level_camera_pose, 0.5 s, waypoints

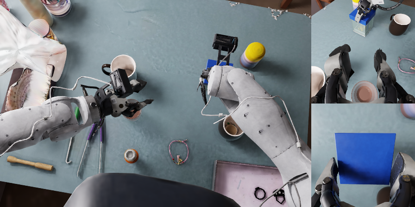R 202 947 323, 8 90 42, 98 0 -19, 91. L -28 851 233, 88 31 36, 38 -1 -93, 38. Camera 1039, 0 97 23, 100 0 0
R551737331508590542598500481091 L493713308588531536538499407038

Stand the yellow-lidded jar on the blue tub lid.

R550737331507591542598501481108
